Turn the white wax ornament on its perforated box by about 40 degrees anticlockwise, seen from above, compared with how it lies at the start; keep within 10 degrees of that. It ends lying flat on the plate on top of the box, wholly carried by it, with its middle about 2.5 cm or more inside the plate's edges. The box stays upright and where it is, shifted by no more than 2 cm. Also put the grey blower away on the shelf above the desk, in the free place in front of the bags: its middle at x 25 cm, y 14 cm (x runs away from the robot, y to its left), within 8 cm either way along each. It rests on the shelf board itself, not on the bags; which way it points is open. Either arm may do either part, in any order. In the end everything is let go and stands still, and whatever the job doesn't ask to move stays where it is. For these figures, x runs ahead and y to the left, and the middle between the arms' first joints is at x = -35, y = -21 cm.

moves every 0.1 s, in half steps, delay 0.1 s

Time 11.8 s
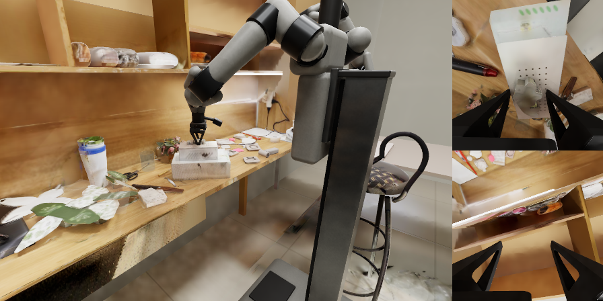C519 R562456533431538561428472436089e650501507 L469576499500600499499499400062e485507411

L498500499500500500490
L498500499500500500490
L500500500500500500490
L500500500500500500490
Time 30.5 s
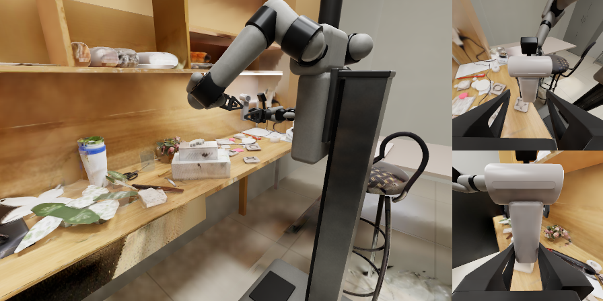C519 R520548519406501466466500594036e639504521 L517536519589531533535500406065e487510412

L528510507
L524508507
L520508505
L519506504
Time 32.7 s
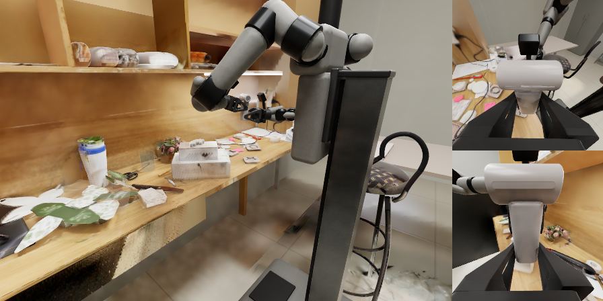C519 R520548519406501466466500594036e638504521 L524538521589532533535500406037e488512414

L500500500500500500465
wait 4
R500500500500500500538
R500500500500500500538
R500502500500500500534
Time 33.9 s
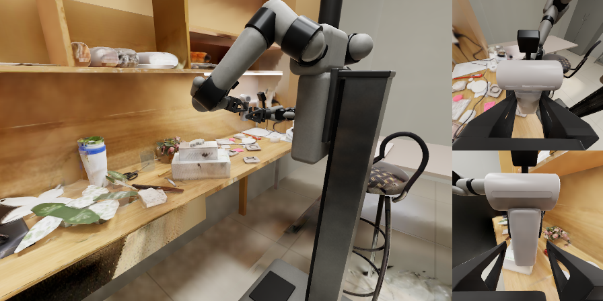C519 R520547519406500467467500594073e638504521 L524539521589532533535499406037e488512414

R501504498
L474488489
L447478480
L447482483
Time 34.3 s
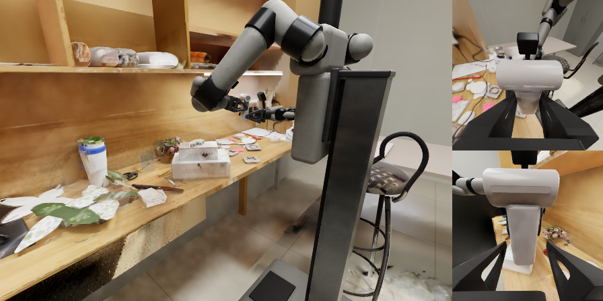C519 R520547519406500467467499594073e638504521 L523538520590531532534499406037e488512413

L445480479497498510490
L447474471495498513490
L434460470496496514490
L453474481497496510490
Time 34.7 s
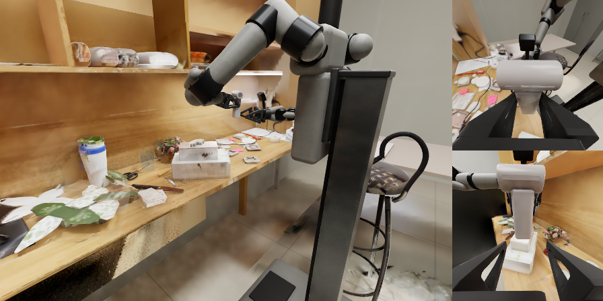C519 R520547519406500467467499594073e638504521 L512533515588536533535499406037e485507409

L460478477492496514490
L457468470489496519490
L446458466491494523490
L437458465489492526490
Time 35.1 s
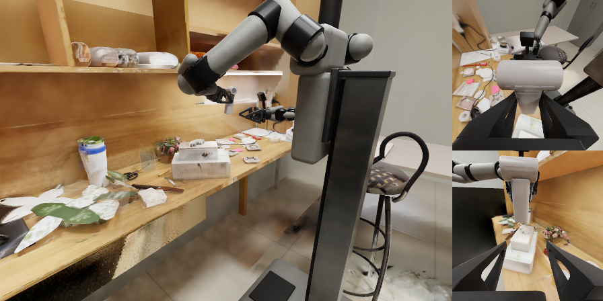C519 R520547519406500467467499594073e638504521 L504528511583546533538498408037e482498405

L442460464487492525490
L448460467490494524490
L446460466490494524490
L443462462486492527490
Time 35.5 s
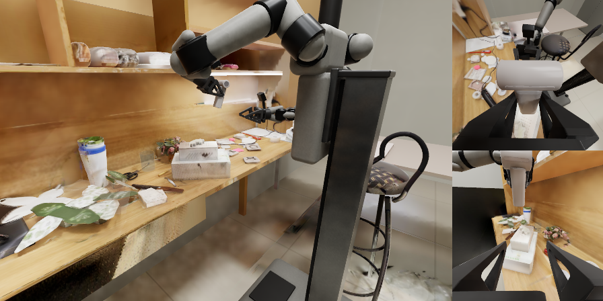C519 R520547519406500467467499594073e638504521 L494521504573560533543497410037e481487399

L445462467489492526490
L443458466491492527490
L442458464488492528490
L444460465487492525490e510438483
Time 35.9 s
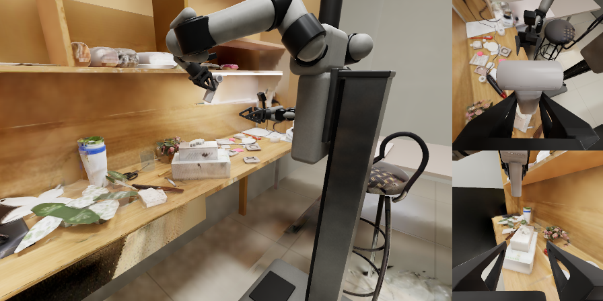C519 R520547519406500467467499594073e638504521 L484515498561573531548497412037e481477395

L445456467489492526490e512438484
L442456464489492526490
L442460464489490523490
L442460464487490525490
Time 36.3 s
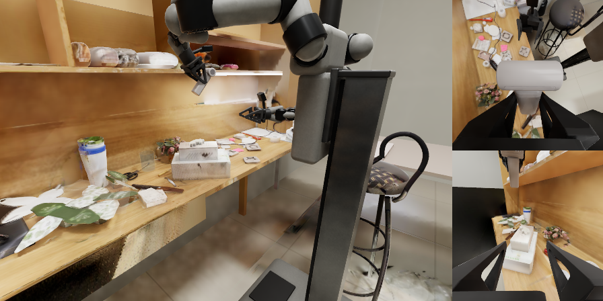C519 R520547519406500467467499594073e638504521 L475508491547584527552499414037e483467392

L438458463488490528490
L443460466490490524490
L441460465489490523490e518452492
L438460463487490525490e520450493
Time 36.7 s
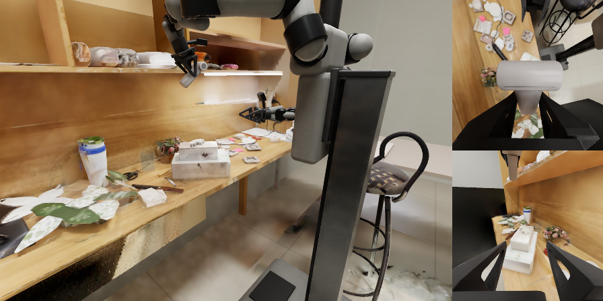C519 R520547519406500467467499594073e638504521 L465501485532592522556500417037e485460390

L440452467491492527490
L442450468491494527490
L438458463489492526490
L440462467490490524490
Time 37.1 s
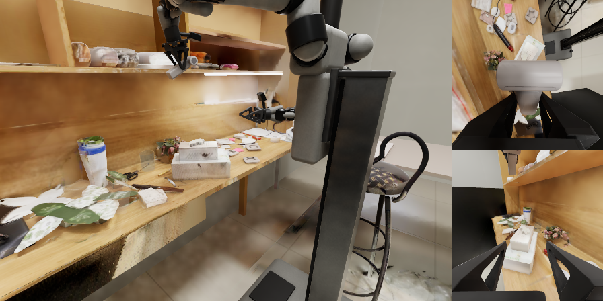C519 R520547519406500467467499594073e638504521 L455495479516597516560504420037e488454389

L441460470489492523490e519464504
L438460468487492525490e520462509
L437454472489492526490
L441452482491494527490
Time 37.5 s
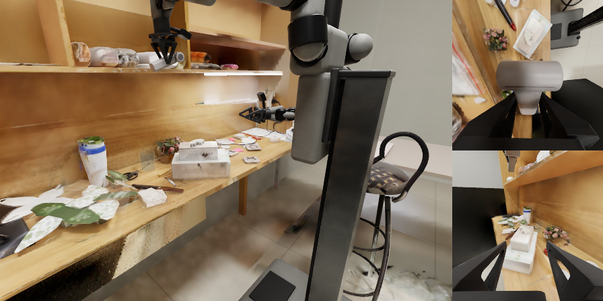C519 R520547519406500467467499594073e638504521 L442489472500600508564506423037e490449390

L435462480490494524490
L434464478490492524490e511476520
L431468487491492523490e509476531
L426466500493494524490
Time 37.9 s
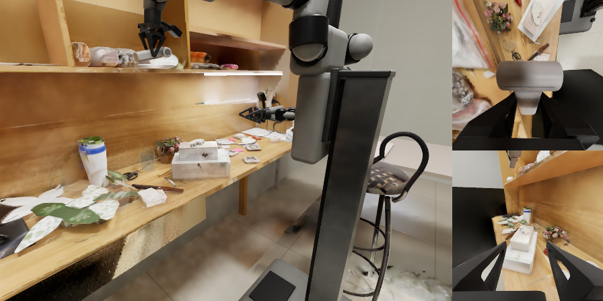C519 R520547519406500467467499594073e638504521 L430484468485599500566510426037e491446394

L424472506493494524490
L427490513494496518490
L430502524495498513490e494504569
L435508527496498511490e499502576
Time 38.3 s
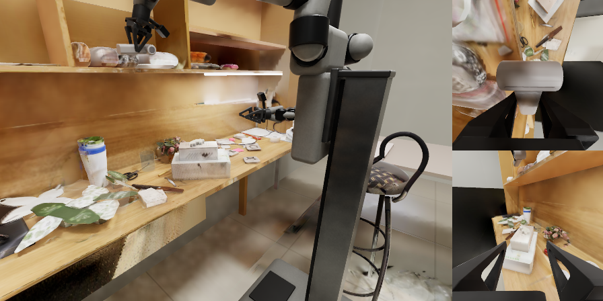C519 R520547519406500467467499594073e638504521 L415481469472596494567515427037e490446403

L460504521496498507490
L474500520497500505490
L474510513
L474524505495498501490
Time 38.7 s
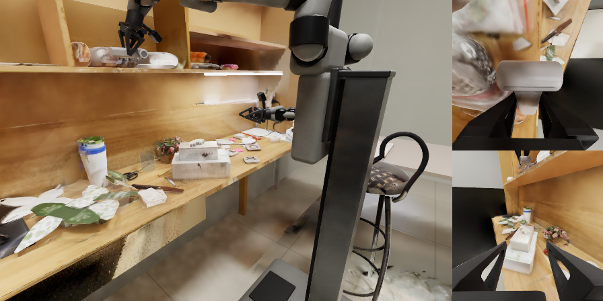C519 R520547519406500467467499594073e638504521 L408483473469595492567516427037e489447414

L477524503493498500490e509502545
L484516504e511496544
L489498507
L494492506501500503490
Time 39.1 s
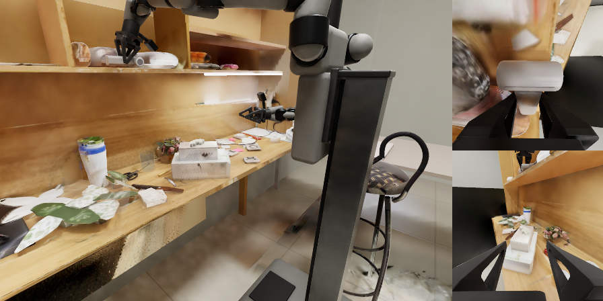C519 R520547519406500467467499594073e638504521 L404490473470595487568511428037e490449421

L496498500499500502490
L494504494497500501490
L494508494496498500490e510496522
L496510495e511494525
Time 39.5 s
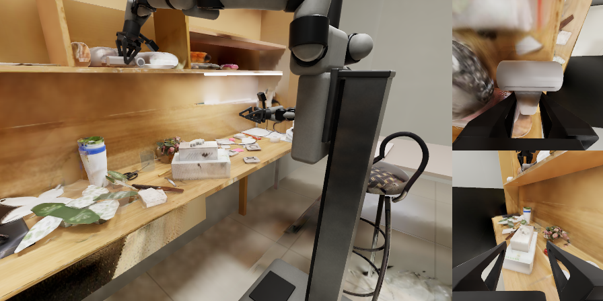C519 R520547519406500467467499594073e638504521 L404491475471595487568511427037e490449423

hold
hold
hold
L498500496
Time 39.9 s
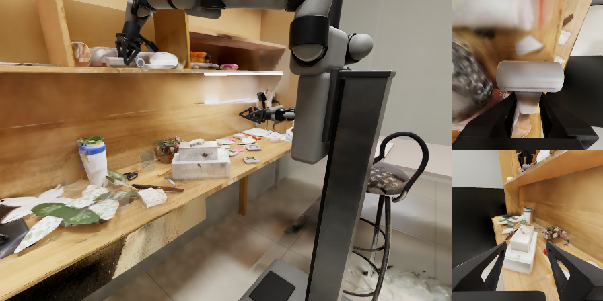C519 R520547519406500467467499594073e638504521 L403491475471595486568510428037e491448426

L498500496
L498500496
L498500496
hold
L499500497498500499521
L499500497498500499521
L498498499500500500519
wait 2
